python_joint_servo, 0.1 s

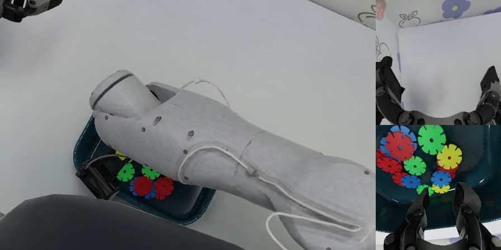R joints -6 -104 -30 -65 -54 -56 34, 313 118 43, 0 0 -100, 44 90 0, 38. L joints 82 -84 -117 -118 62 -34 -70, 460 349 243, 79 -20 -58, -26 -96 -3, 121. Camera 193 -10 1037, 17 7 -98, 37 -93 0
right.servo_j([-0.097, -1.816, -0.524, -1.128, -0.944, -0.974, 0.592])
right.gripper.move(0.038)
left.servo_j([1.434, -1.469, -2.036, -2.055, 1.078, -0.594, -1.221])
left.gripper.move(0.121)

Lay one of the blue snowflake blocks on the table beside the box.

right.servo_j([-0.095, -1.843, -0.569, -1.100, -0.956, -0.957, 0.549])
right.gripper.move(0.037)
